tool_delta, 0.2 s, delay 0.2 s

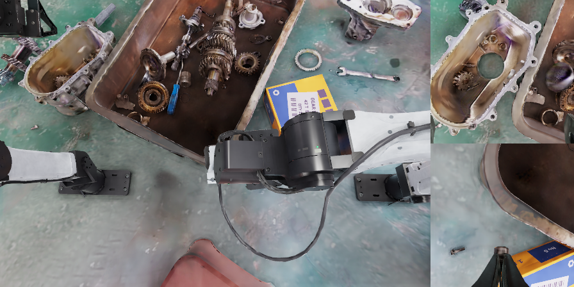R 27 523 146, -26 91 33, -6 -36 93, 5. L -422 411 398, 2 90 43, 100 0 -5, 98. Camera 705, -7 95 31, 100 8 0

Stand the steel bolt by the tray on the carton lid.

R465539469499497478495 L500500500500500500500
